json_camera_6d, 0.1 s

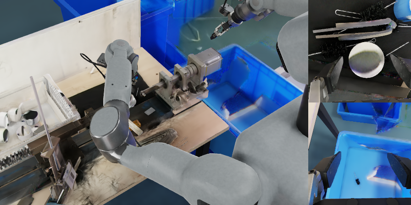R 267 -286 1558, -37 29 88, 73 -50 47, 74. L -105 -12 1458, 5 49 87, 50 -76 40, 74. Camera 1077, 0 -69 -72
{"right": {"position": [0.267, -0.286, 1.558], "rotation": [-0.576, -0.816, 0.033, 0.731, -0.497, 0.468], "gripper": 0.074}, "left": {"position": [-0.105, -0.012, 1.458], "rotation": [-0.862, -0.421, 0.282, 0.505, -0.765, 0.400], "gripper": 0.074}}

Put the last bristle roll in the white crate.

{"right": {"position": [0.267, -0.286, 1.558], "rotation": [-0.576, -0.817, 0.034, 0.731, -0.496, 0.468], "gripper": 0.075}, "left": {"position": [-0.105, -0.009, 1.461], "rotation": [-0.862, -0.422, 0.282, 0.505, -0.764, 0.401], "gripper": 0.034}}
